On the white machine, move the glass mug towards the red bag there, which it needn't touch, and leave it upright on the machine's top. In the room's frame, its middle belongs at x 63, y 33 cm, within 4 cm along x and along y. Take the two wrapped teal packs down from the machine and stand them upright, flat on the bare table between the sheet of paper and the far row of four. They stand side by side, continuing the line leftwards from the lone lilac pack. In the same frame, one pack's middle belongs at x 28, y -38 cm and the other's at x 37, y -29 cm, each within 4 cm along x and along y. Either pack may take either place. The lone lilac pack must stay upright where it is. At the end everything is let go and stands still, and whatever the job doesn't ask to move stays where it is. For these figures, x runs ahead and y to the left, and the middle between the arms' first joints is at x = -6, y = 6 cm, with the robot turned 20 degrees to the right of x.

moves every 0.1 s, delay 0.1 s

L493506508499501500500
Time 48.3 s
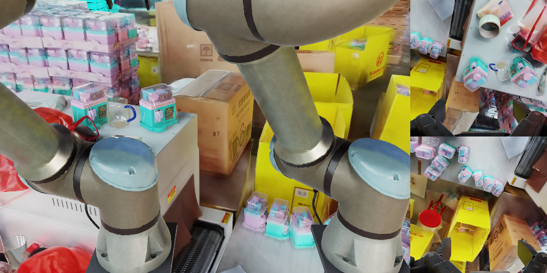C527 R597534483502587548400501504087 L454533485504587548400503503088

L486512515498502501500
L473525530496505502500
L466532538494508503500
L457540547491512504500
L455539549489514505500
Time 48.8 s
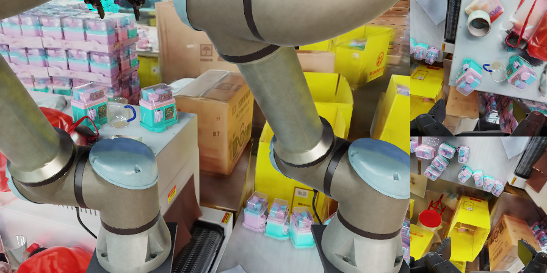C527 R597534483502587548400501504087 L442544498505591541401500513088

L453541550487516506500
L454541550487516506500
L455544549486517506500
L455545548486517506500
L456548547486517506500
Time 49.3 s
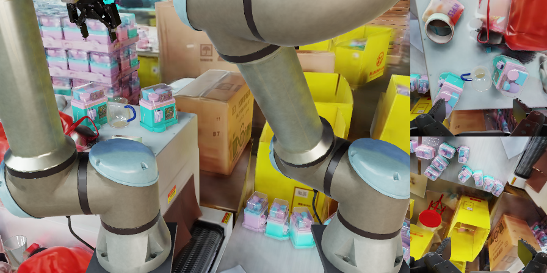C527 R597534483502587548400501504087 L421564520505598520408497538088

L456549546487516505500
L460552543489514505500
L462553540491513504500
L472551530493509503500
L478547523495506502500
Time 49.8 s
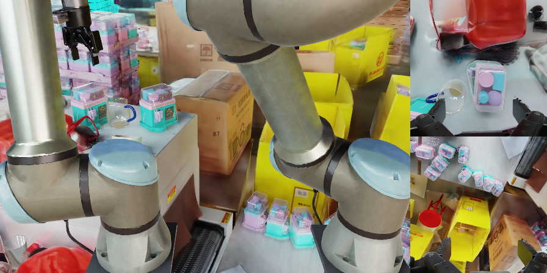C527 R597534483502587548400501504087 L402587538501600502418500558088

L488536513498502501500
L491527509
L496513504
L498507501
hold
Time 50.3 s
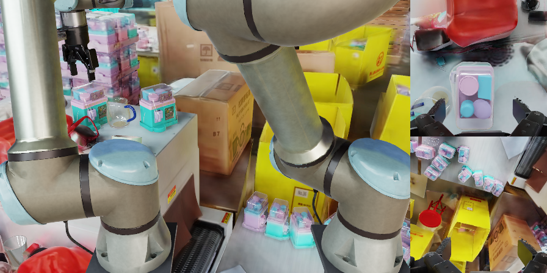C527 R597534483502587548400501504087 L399597542500600500419500559088

hold
L505508501
L510514502
L510524502
L506527502500499500500
L502528501
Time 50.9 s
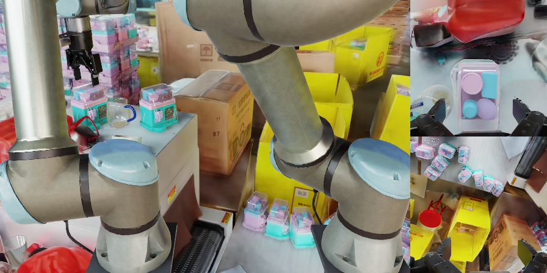C527 R597534483502587548400501504087 L401604542500600500419500559088

L501524500
L500518500
L500513500
L500506500500500500460
L500503499500500500460
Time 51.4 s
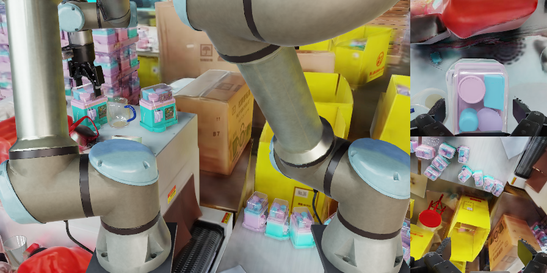C527 R597534483502587548400501504087 L401612542500600500419500558086

L500501500500500500460
L500500500500500500460
L500500500499500500460
L500500500499500500460
L500489500500500500460
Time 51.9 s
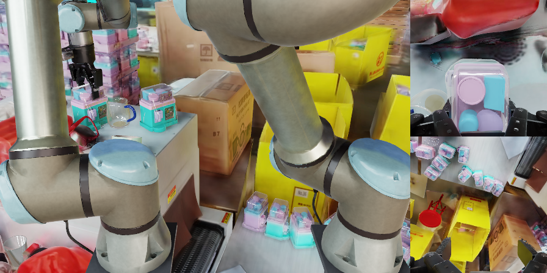C527 R597534483502587548400501504087 L401612542500600500419500558064

L500478500
L500455500
L500440501
L500428501
L500427501
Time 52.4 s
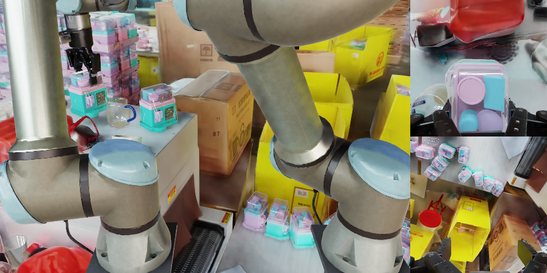C527 R597534483502587548400501504087 L401593542500600500419500558064

L507436499
L513445497
L531464493
L543476490
L563491485500499500490
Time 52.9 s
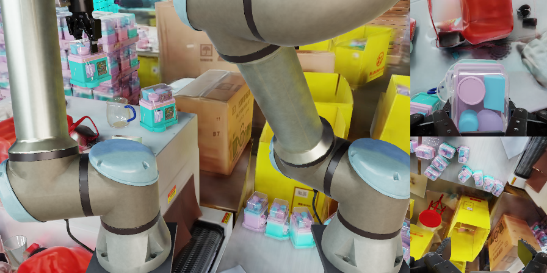C527 R597534483502587548400501504087 L411572541500600500419500558064

L571496483
L578499482500498500490
L578498482500498500490
L578498481500497500490
L578498481
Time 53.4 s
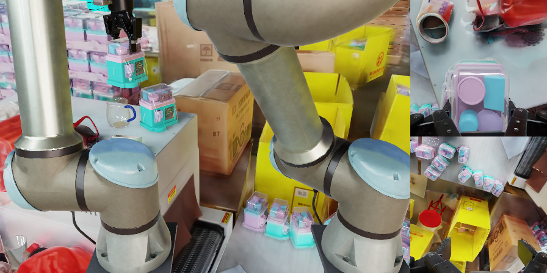C527 R597534483502587548400501504087 L445571534500600500417500556064

L577499481500497500490
L578499482500497500490
L578501482500496500490
L578504482500497500490
L576512482500497500490
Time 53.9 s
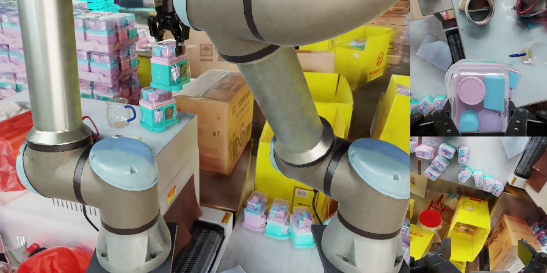C527 R597534483502587548400501504087 L480572527500600500414500552064

L575519482501497500490
L572528482501497500490
L569534483500496500490
L565542485499496500490
L563547485500496500490
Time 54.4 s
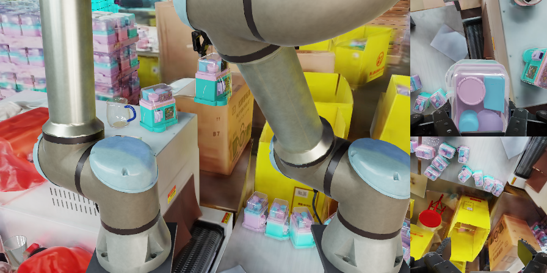C527 R597534483502587548400501504087 L513584520500600500412500547064

L559552486500497500490
L556555486500497500490
L552558488500497500490
L551561487500496500490
L547563488500496500490
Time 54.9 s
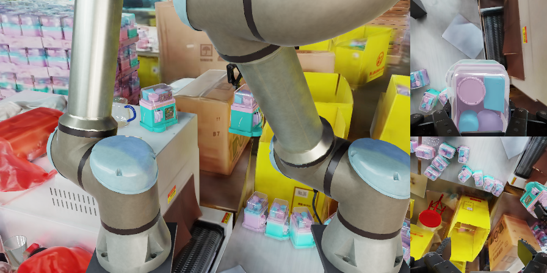C527 R597534483502587548400501504087 L538610515500600500409500542064

L545565489500496500490
L543566489500497500490
L544567489500497501490
L543567489499497501490
L543566490
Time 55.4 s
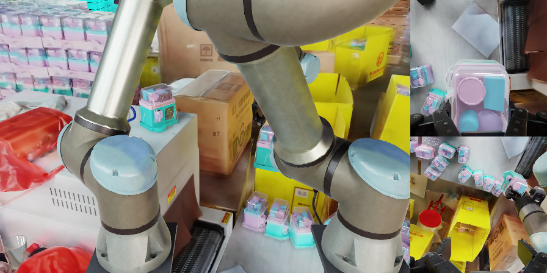C527 R597534483502587548400501504087 L558640511499600500407499537064

L543565491500497500490
L544566490
L543567490500497500490
L543567490
L540569491500498500490
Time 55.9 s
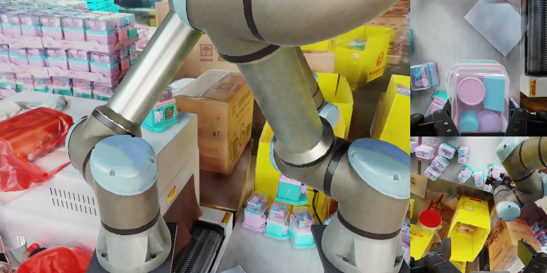C527 R597534483502587548400501504087 L578670507500600500406500534064

L538570491500498500490
L533572492
L530573493
L523576495
L519578496
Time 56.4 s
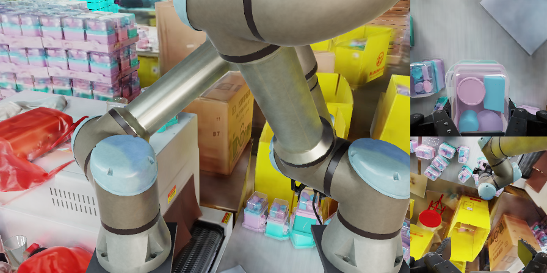C527 R597534483502587548400501504087 L592703504500600500405500532064

L511575497
L506572498
L501562499
L501556500
L501543500
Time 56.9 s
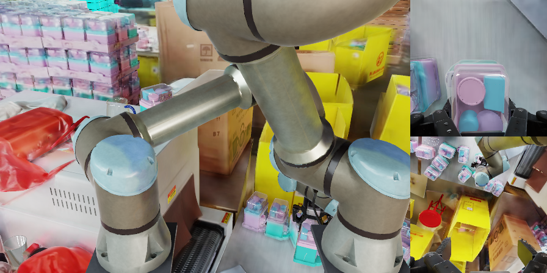C527 R597534483502587548400501504087 L595734504500600500405500532064

L501537500
L501524500
L501517500
L501507500
L501503500
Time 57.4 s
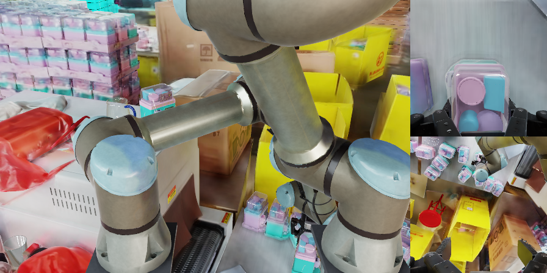C527 R597534483502587548400501504087 L595745504499600500405500532064

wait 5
L500501499
L500502499
L500503500
L500503500
L500503500
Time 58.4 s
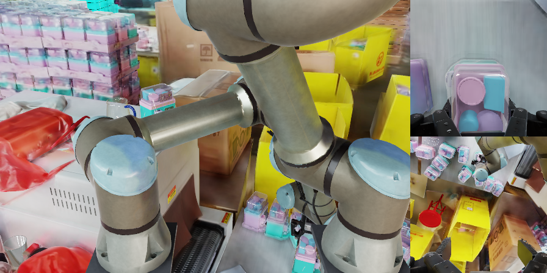C527 R597534483502587548400501504087 L595746504499600500405500532064

L500503500
L500503500
L500500500
L500500500
L499499500
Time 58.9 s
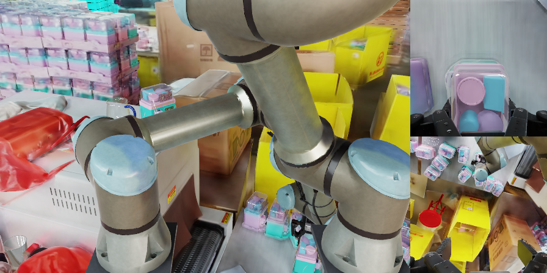C527 R597534483502587548400501504087 L596746504500600500405500532064

L500498500
hold
hold
hold
L500498500500500500524
L500498501500500500524
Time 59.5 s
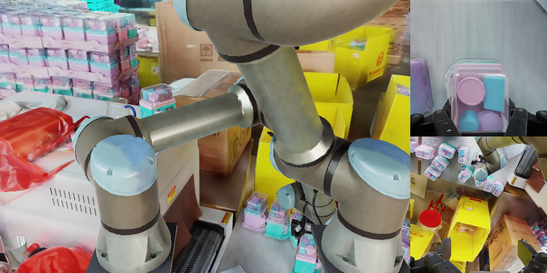C527 R597534483502587548400501504087 L596746504499600500405500532064

L500499501500500500524
L500500501500500500516
hold
hold
hold
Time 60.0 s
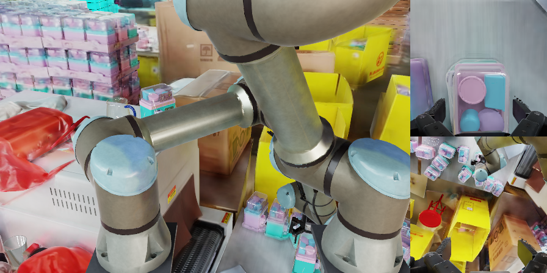C527 R597534483502587548400501504087 L596746504499600500405500532088

L500489500
L500477500
L499455500
L499442500
L494429501
L490426502
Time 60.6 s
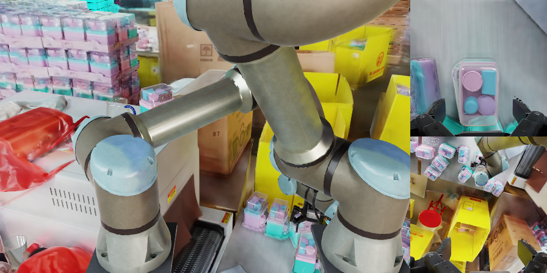C527 R597534483502587548400501504087 L595726504499600500405500532088

L481425504500502500500
L476426505500505500500
L468429507500507500500
L465431508500507500500
L459435509500508500500
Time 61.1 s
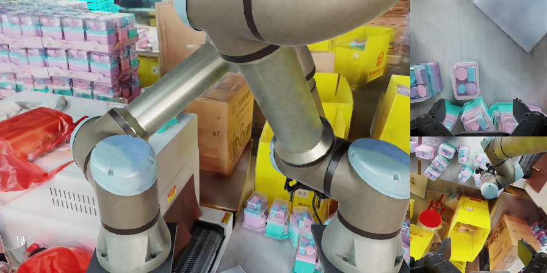C527 R597534483502587548400501504087 L584693506500600500408500539088

L456437509500509500500
L452440510500510500500
L451441511500510500500
L451441511500511500500
L451441511500512500500
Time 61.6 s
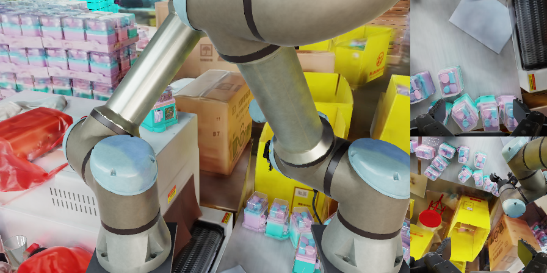C527 R597534483502587548400501504087 L563665510500600500415500552088

L451441510500512500500
L450441510500512500500
L450441510500513500500
L450441511500514500500
L450442511500514500500
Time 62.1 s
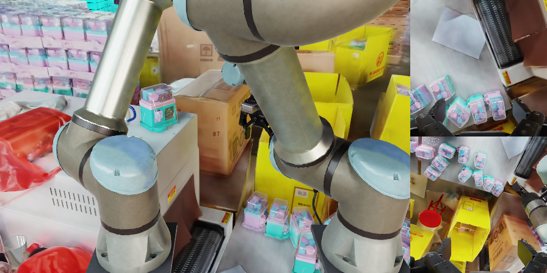C527 R597534483502587548400501504087 L540638515500600500427500568088

L450442510500513500500
L448444510500513500500
L446446511500513500500
L444449513500514500500
L442451514500514500500
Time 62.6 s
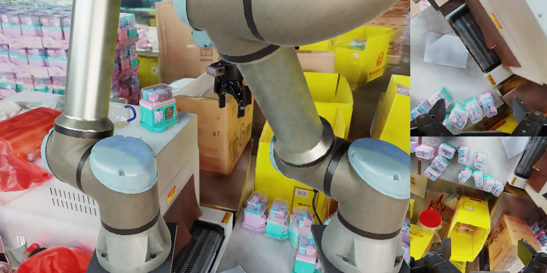C527 R597534483502587548400501504087 L516613519500600500443500582088

L438456514500513500500
L435459515500513499500
L432467515500512500500
L431471516500512500500
L428480516500511500500
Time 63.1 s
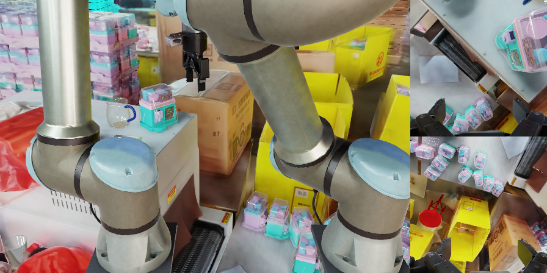C527 R597534483502587548400501504087 L486596525500600500461500592088

L426484517500512500500
L425493516500511500500
L425497516500510500500
L424501516500508500500
L425500517500508500500
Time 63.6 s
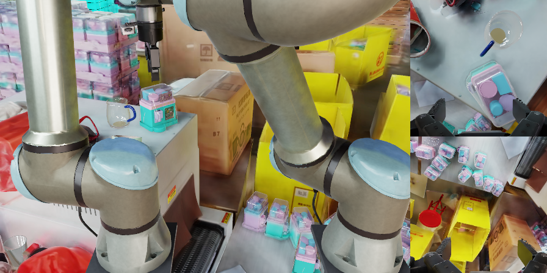C527 R597534483502587548400501504087 L452592531500600500477500597088

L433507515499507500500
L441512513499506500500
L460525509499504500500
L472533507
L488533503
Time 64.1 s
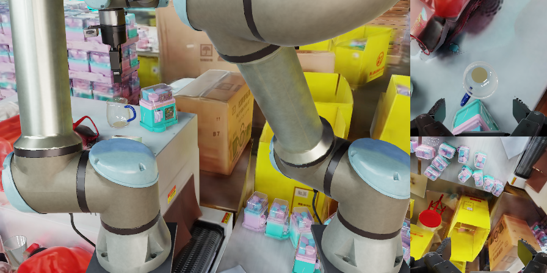C527 R597534483502587548400501504087 L428599536500600500485500599088

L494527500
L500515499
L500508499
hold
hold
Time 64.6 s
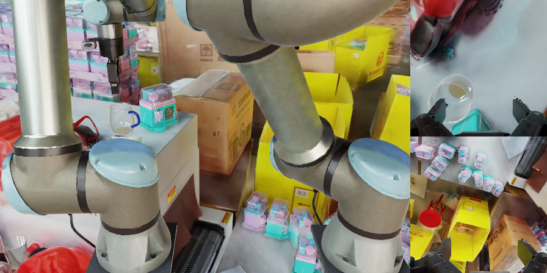C527 R597534483502587548400501504087 L427605536500600500485500599088

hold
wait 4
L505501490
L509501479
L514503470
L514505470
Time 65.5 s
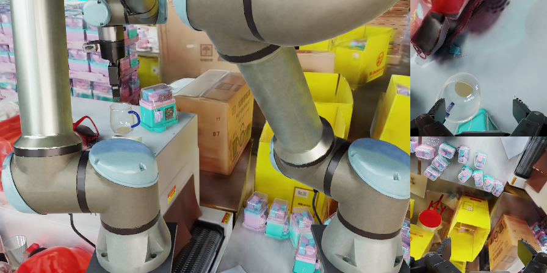C527 R597534483502587548400501504087 L429607530500600499485501599088

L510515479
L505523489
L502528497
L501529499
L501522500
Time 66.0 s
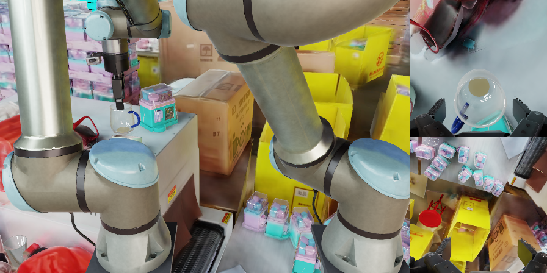C527 R597534483502587548400501504087 L432616524500600499485501599088

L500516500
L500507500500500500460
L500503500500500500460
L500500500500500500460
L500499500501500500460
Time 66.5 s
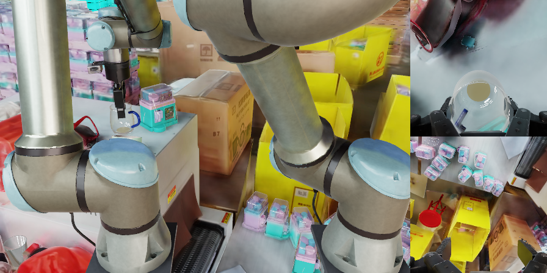C527 R597534483502587548400501504087 L432620524500600499485501599069

L500499500501500500460
L500499500500500500460
hold
hold
hold
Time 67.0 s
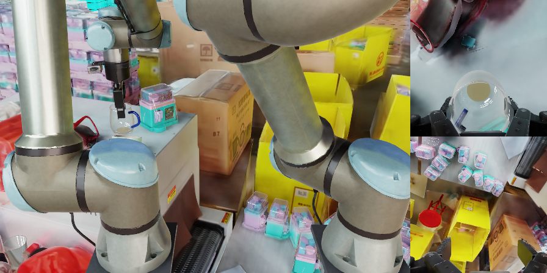C527 R597534483502587548400501504087 L432620524500600499485501599069

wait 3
L499493501
L497487501
L484484504
L473486506
L459491510
